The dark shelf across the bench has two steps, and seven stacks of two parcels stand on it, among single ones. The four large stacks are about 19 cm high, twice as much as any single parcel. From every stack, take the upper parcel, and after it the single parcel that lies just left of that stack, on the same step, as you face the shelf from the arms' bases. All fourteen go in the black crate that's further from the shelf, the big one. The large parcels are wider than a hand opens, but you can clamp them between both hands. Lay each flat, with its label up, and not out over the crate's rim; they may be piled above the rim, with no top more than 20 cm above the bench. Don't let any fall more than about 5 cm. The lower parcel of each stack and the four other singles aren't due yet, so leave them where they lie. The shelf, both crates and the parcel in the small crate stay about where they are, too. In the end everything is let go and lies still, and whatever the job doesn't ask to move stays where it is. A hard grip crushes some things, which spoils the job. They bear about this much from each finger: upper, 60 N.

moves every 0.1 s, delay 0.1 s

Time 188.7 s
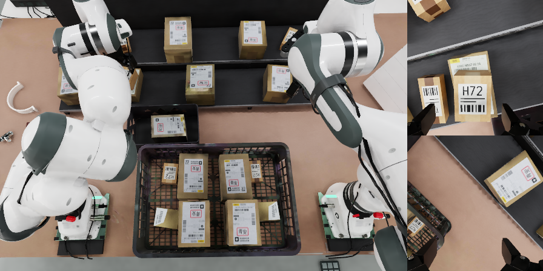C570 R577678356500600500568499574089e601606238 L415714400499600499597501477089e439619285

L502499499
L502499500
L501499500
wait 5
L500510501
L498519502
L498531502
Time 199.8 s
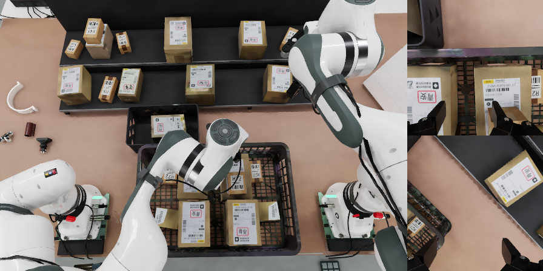C570 R578678356500600500568500574089e601606238 L508718307502600506600498499066e428643214

L410510547499502503500
L410511548499503503500
L410512548498503504500
L411514547498503504500
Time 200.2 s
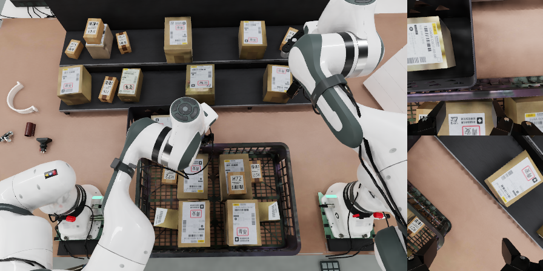C570 R578678356500600500568500574089e601606238 L486717325503599511600497496066e427641214

L412515546497502504500
L413516546497502504500
L415516545496503504500
L417517543496503503500
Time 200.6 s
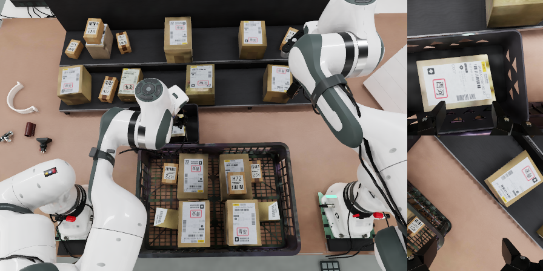C570 R578678356500600500568500574089e601606238 L463718343503599515600498494066e431639219

L418518542495503503500
L420518541495503502500
L422519541495503502500
L425519541495503501500e519467566
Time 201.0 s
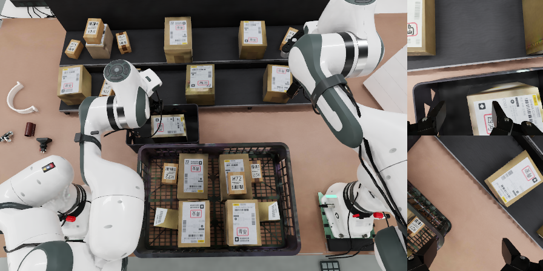C570 R578678356500600500568500574089e601606238 L440718361501598518600501491066e438635231

L428520542494503500500
L431521544494503499500
L434522545495503498500
L438521547496504497500
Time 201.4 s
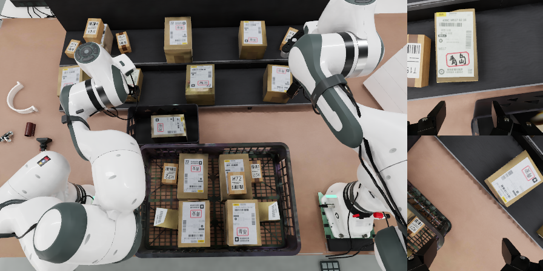C570 R578678356500600500568500574089e601606238 L415719377498598519599504489066e445631251

L442521546496504496500
L446520545496504496500
L458527536496504495500
L469533528496504495500
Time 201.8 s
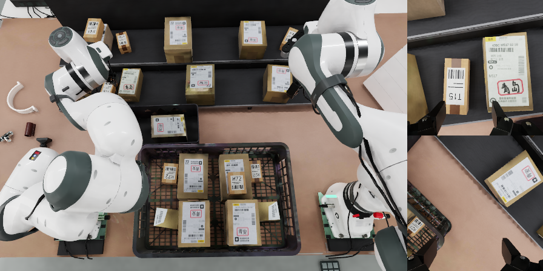C570 R578678356500600500568500574089e601606238 L394721393498598520599505487066e446627273

L486537513497503495500
L499537502497503496500
L509528495497502496500
L514520493497502496500
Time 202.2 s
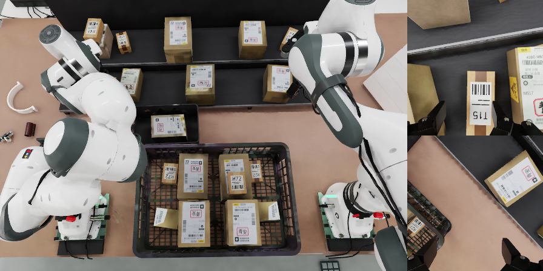C570 R578678356500600500568500574089e601606238 L386729398499598519599504486066e444626286

L514513493497502496500
L513511493497502496500
L512510493497502496500
L512511493497502496500
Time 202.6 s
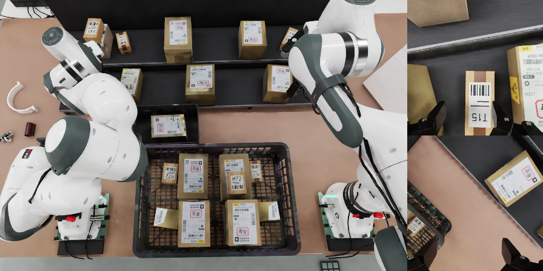C570 R578678356500600500568500574089e601606238 L387730398499598519599504486066e444626287

L511509494498502496500
L508506495498501497500
L504503496
L501501497
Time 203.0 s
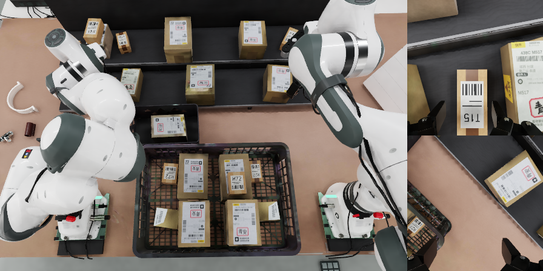C570 R578678356500600500568500574089e601606238 L390732397503598518599500484066e443624287

L498501497
L497501497
L496501497
L497501497
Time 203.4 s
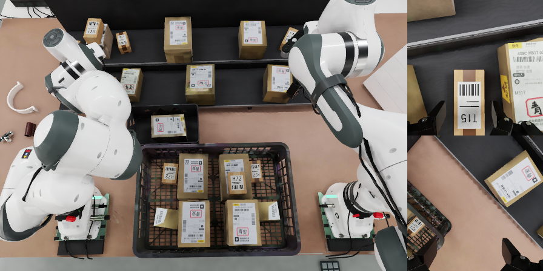C570 R578678356500600500568500574089e601606238 L390732397504598518599499484066e441622288

L497500497
L498500498
L498500499
hold
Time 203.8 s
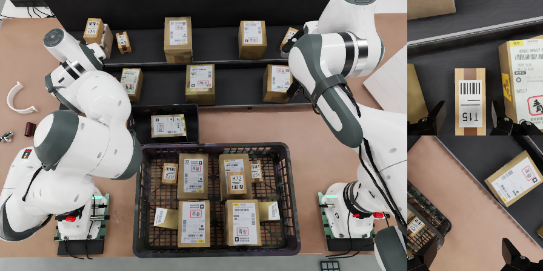C570 R578678356500600500568500574089e601606238 L390732396503599517599499484066e441623288

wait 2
L498508501
L497516502
L497525502
L498531503
L500529504
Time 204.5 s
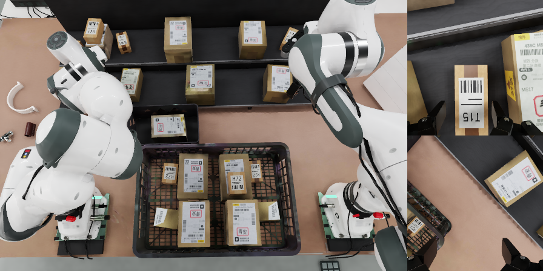C570 R578678356500600500568500574089e601606238 L389738395501599515599501484066e442623289

L502525505
L502515507503500499487
L501508508503500499487
L501503509503501499488
